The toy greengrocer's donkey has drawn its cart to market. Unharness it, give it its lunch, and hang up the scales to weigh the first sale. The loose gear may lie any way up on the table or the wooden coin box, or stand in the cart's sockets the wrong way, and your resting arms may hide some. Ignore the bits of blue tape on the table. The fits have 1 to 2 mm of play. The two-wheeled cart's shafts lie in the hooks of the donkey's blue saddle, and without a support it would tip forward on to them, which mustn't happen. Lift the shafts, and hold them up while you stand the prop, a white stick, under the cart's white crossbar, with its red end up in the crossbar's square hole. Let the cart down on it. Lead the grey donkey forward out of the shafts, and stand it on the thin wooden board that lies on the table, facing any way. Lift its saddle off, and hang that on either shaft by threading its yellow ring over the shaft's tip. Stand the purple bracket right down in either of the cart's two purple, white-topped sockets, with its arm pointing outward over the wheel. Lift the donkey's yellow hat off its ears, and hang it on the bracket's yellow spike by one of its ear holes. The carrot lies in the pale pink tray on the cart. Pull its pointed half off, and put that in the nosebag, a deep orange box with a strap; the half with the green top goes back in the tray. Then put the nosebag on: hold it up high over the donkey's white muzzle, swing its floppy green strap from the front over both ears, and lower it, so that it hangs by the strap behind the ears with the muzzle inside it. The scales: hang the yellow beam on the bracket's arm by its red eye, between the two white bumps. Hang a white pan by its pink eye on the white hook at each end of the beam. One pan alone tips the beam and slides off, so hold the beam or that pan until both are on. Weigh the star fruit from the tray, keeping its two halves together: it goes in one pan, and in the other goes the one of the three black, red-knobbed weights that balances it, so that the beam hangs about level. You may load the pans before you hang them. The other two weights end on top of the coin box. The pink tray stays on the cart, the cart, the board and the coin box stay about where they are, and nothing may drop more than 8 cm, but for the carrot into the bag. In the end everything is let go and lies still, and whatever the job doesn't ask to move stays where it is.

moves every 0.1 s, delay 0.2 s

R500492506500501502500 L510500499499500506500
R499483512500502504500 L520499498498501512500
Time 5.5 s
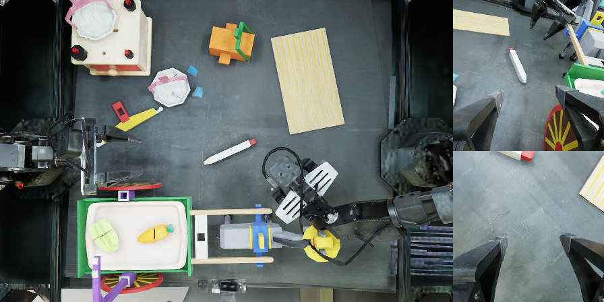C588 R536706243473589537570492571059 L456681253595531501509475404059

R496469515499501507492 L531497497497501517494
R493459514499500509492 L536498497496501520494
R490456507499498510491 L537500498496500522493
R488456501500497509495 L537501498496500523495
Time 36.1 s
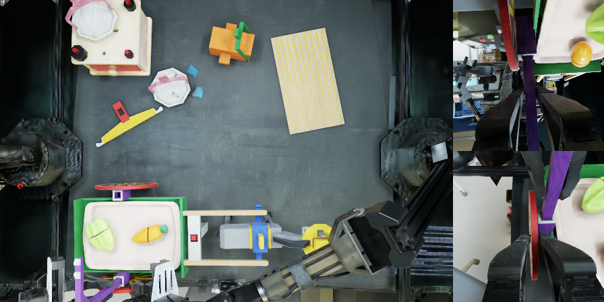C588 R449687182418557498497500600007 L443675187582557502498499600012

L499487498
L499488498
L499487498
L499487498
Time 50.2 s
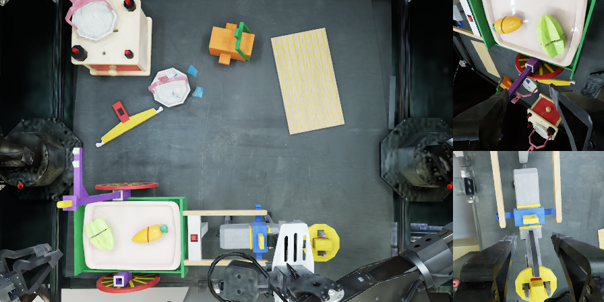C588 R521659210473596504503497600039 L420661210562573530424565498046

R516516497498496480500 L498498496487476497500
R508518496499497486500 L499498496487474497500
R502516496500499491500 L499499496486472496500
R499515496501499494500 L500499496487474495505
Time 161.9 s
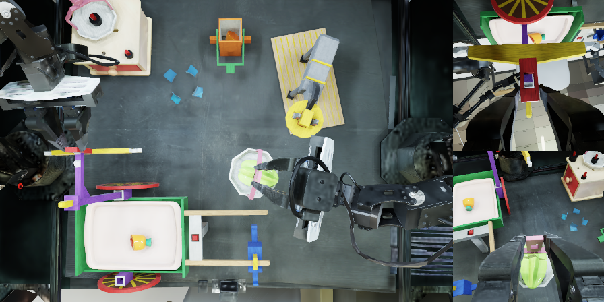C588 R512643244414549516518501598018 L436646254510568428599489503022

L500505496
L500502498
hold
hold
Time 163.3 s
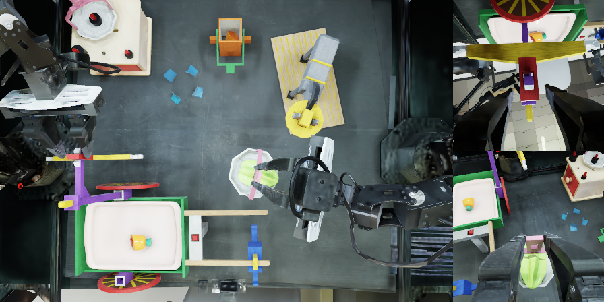C588 R512643244414549516518501598018 L436647252510568428599489502036

hold
hold
hold
hold
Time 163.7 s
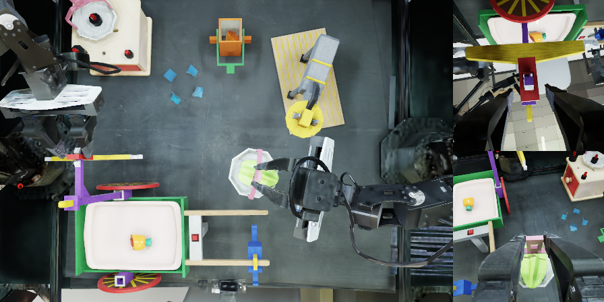C588 R512643244414549516518501598018 L437647252510568428599489502036

hold
hold
L499493508
L498486515
L499479525
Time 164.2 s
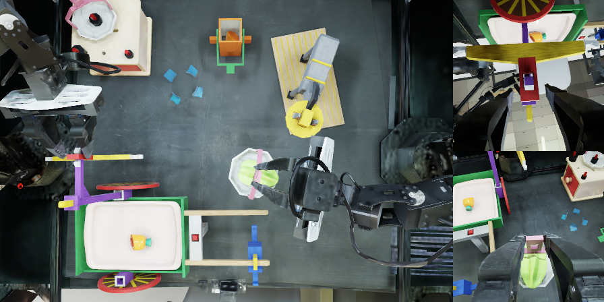C588 R512643244414549516518501598018 L436647252509568427599489502036

L499476530502499499500
L500484538510494501500
L500492544517489502500
L501498545519487503500
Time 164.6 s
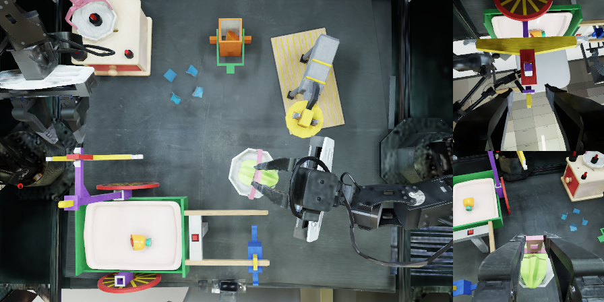C588 R512643244414549516518501598018 L435641261510570430599490503036

L501501543518487504500
L501502541517488504500
L500502541517488504500
L499502542517488505500
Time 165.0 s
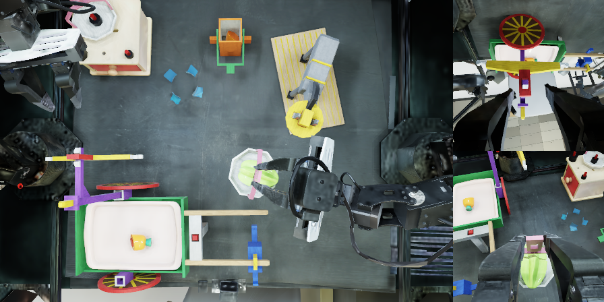C588 R512643244414549516518501598018 L435641273514583446599492513036

L498502543517489506500
L497502543516489506500
L497502543516490506500
L497501543515490505500
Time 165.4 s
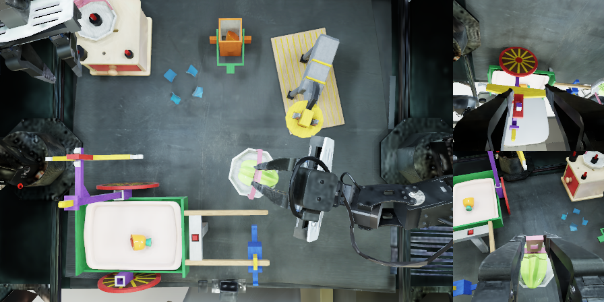C588 R512643244414549516518501598018 L435643286514592464597495524036

L496501542515491505500
L495500542515491506500
L495500541514491506500
L494500542514491506500
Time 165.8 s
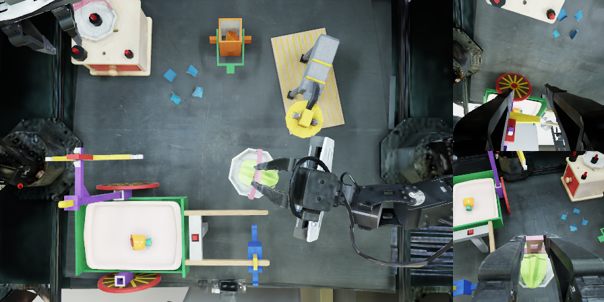C588 R512643244414549516518501598018 L434644300510598481594497533036

L493499542514491506500
L492499544515491507500
L492499546516492508500
L492499541514493507500
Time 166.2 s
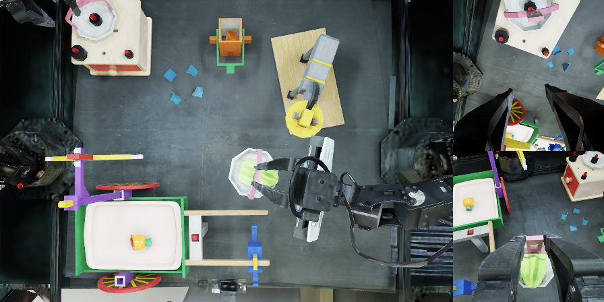C588 R512643244414549516518501598018 L432646314501600498591500542036

L493498535512494505500
L495496522508496503500
L496495513505497501500
L497494508503498500500
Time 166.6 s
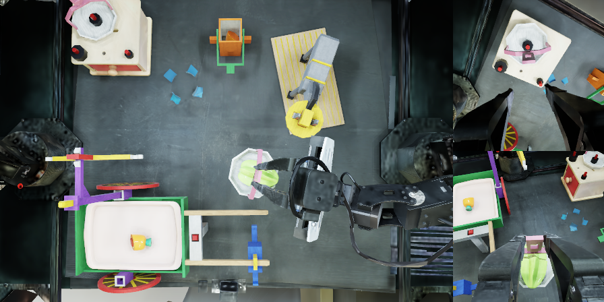C588 R512643244414549516518501598018 L430647325494599509588502547036

L497495506503498500500
L497494505503498500500
L497494505503498500500
L498495504
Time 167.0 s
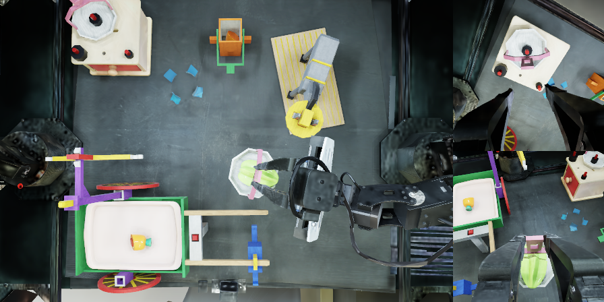C588 R512643244414549516518501598018 L430647326493599510588502547036

L498497503
L499498501
hold
hold
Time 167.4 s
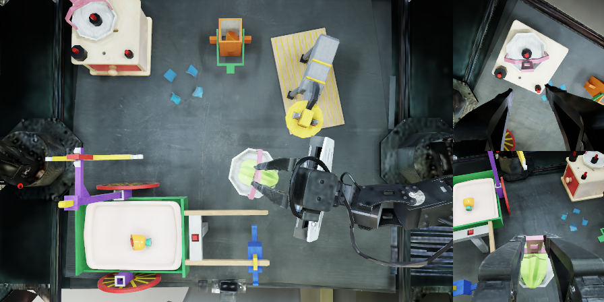C588 R512643244414549516518501598018 L429646327493599511588501548036

hold
L499508501
L499517502
L497529503
L496536502
L496534502
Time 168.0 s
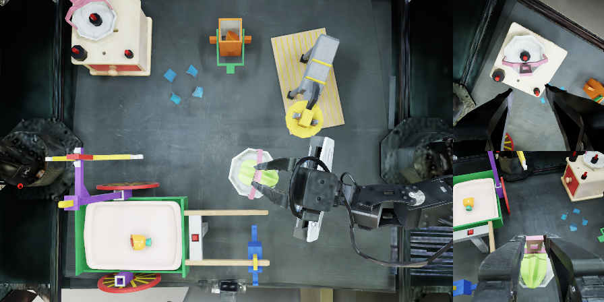C588 R512643244414549516518501598018 L429649328493599513588500548036

L497529500
L498517499
L498509498
L499505497
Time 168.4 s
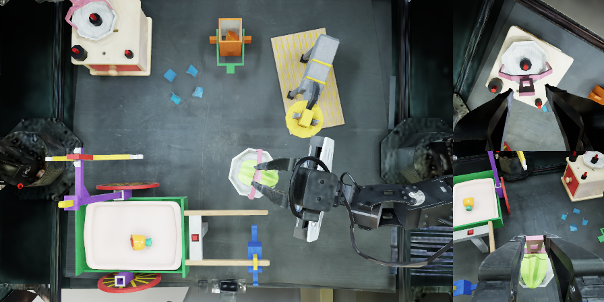C588 R512643244414549516518501598018 L429660330493599513588500548036

L498504497
L499503497
L498503497
L499502498
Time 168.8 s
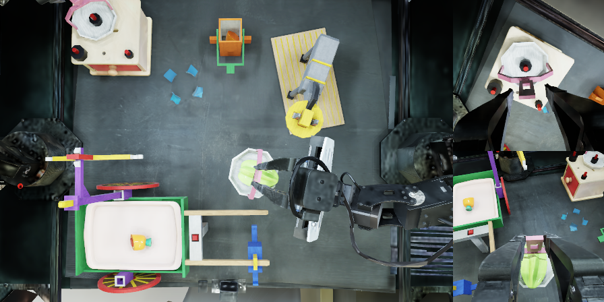C588 R512643244414549516518501598018 L428660329493599513587500548036

L499502499
hold
L500500500500500500490
L501500500500500500490
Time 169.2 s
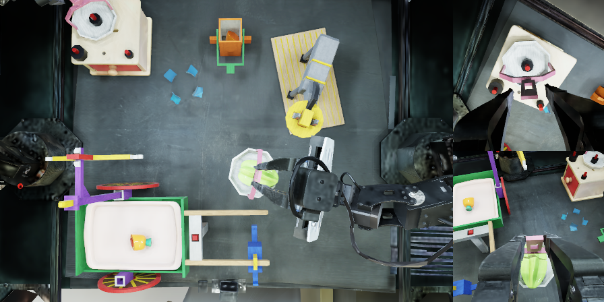C588 R512643244414549516518501598018 L428661329493599512587500549036

L500500499500500500495
hold
hold
hold
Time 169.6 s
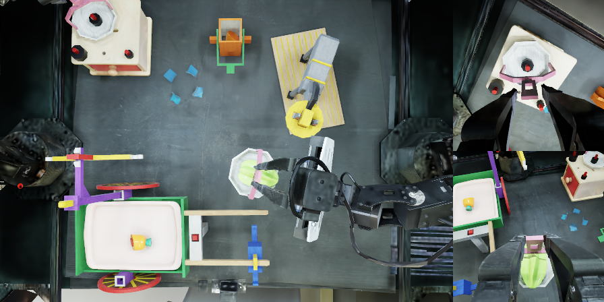C588 R512643244414549516518501598018 L428661329493599512587500549027

L501501500500500500482
L501500500500500500482
L501500500500500500491
L500501500499500500491
L500501500499500500491
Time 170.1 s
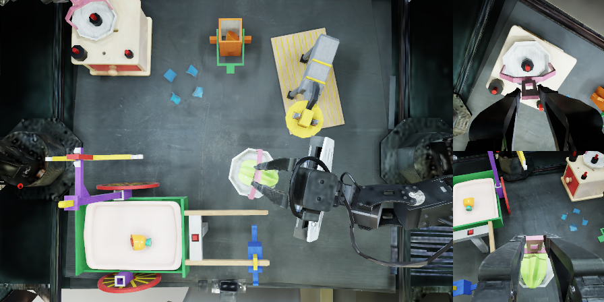C588 R512643244414549516518501598018 L428661329493599512587500549019

hold
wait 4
R490502501500499499490 L500490501
R480503501500497499490 L501480500
R469505503500496499490 L502471497501502500490
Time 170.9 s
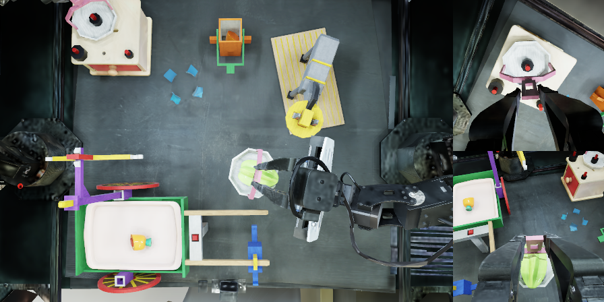C588 R511644244415550515517500598018 L428660329493599511587501549019

R463504504499495500490 L502469494501504500490
R461505505498495501490 L506474478502510499490
R461504505498495501490 L510478462503515498490
R461504505498495501490 L512481451503520498490
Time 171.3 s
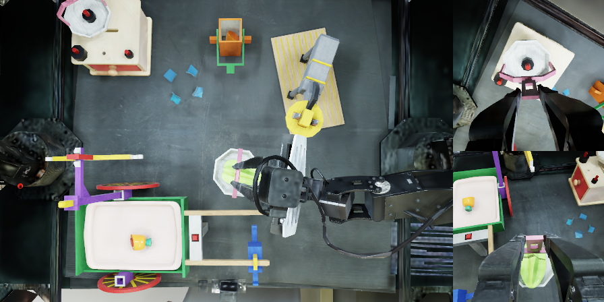C588 R500648245415552510511499599018 L428652326493599511589501546019

R461502505498495502490 L511485447502522499490
R462502507498496502490 L508491452501521500490
R463502508498496502490 L505494457500519500490
R464500509497497503490 L502497459500520500490
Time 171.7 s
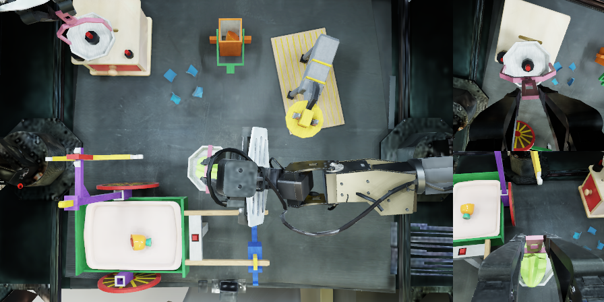C588 R486652247415553503503499600018 L432646309498599514597498523019

R465500510497497503490 L501499459500522500490
R467498511497498503490 L498502460500525501490
R469497511497499504490 L497505461500526501490
R472495509498499504490 L494509465500526501490
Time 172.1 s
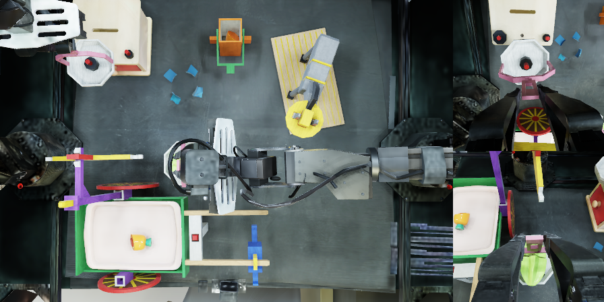C588 R474656249415553498498499600018 L433644295503599514600498496019

R474494508499499504490 L492511469500525501490
R478492505498500503490 L489514473499525501490
R480491503498501503490 L488515475499525502490
R488490502499501503490 L486517477499524502490
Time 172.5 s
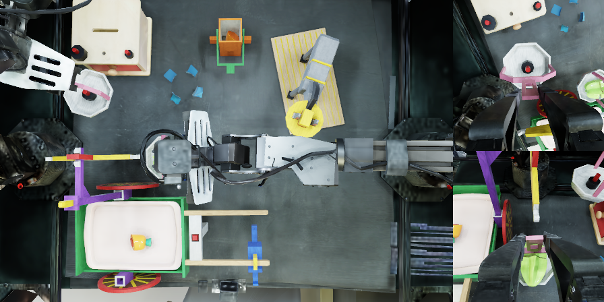C588 R465658252415552496496500600018 L430647283506599512594498465019

R494489502 L485519478499524502490
R498487501 L483520479500524502490
R499487501499501503490 L482521479500524502490
R499488501 L482520477500524501490
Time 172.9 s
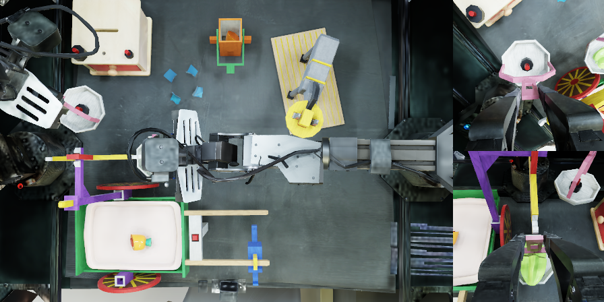C588 R462659252414552497496500600018 L424652275508599510579499439018

R499488500 L482519477500524501490
R500489500 L484517477500524501490
R500490500 L486515477499523501490
R501492500 L489513478499523501490
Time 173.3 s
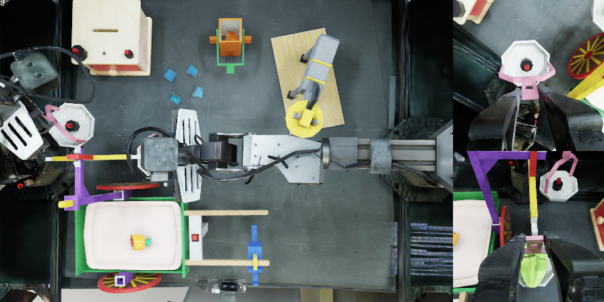C588 R462658252414551497496500600018 L417657268511599508561500421018

R501493500 L490511479500522502490
R501493500 L493508481500521502490
R501496500 L494507483500520502490
R501497500 L495506484500519501490
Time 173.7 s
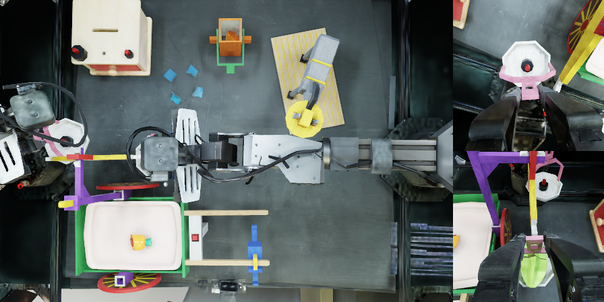C588 R462657252414550497497500600018 L413660260513599505537499407018

R500498500 L496506484500519501490
L498506484500517501490
L499507485500516502490
L502507488500511502490
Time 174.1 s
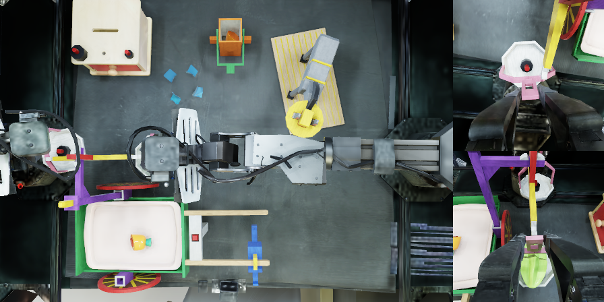C588 R462656252413550497497500600018 L411661255515599502516499401018

L506508492500506502490
L506507495
L505506497
L502505499
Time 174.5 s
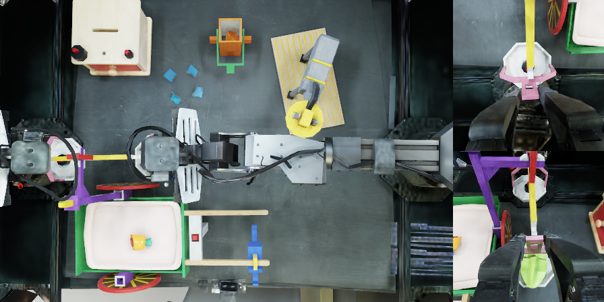C588 R462656252413549497497501600018 L411662252516599500503499400018

L502505499
L502505499
L502505499
L502503499
